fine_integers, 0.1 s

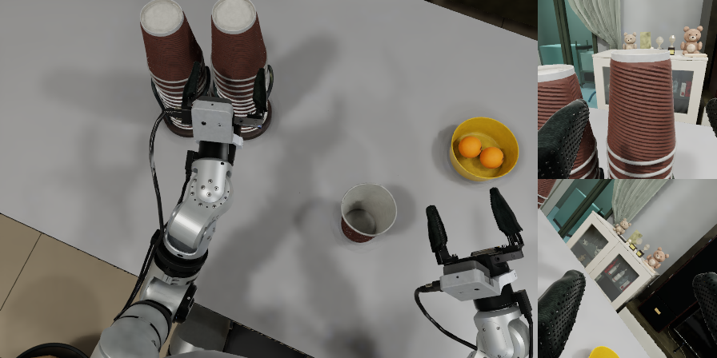R 352 -166 279, 77 61 20, 34 -65 68, 74. L 411 187 289, 95 26 16, 27 -96 0, 78. Camera 67 -16 961, 31 13 -94, 38 -92 0
35166,-16640,27934,14615,12844,23722,7417,41081,18656,28884,-18967,-2582,-22256,7750

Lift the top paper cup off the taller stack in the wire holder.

35179,-16642,27951,14618,12839,23723,7446,42203,19073,28587,-18954,-2593,-22234,7778
